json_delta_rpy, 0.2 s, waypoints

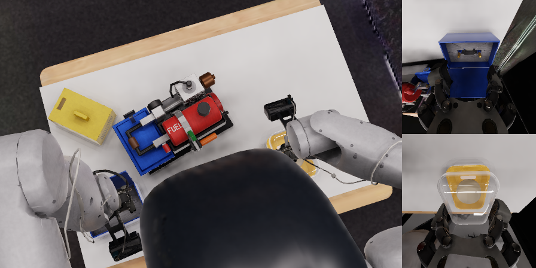R 255 -253 69, -1 0 -100, 4 -100 0, 98. L 259 201 118, 0 0 -100, -12 99 0, 84. Camera 140 21 1270, 19 -6 -98, -29 -96 0

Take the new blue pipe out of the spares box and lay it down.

{"right": {"rotation": {"roll": 0.0, "pitch": 0.0, "yaw": 0.1}, "grip": 0.68}, "left": {"position": {"x": -1.5, "y": 1.1, "z": -2.3}, "rotation": {"roll": 0.2, "pitch": 0.2, "yaw": -0.1}, "grip": 0.70}}
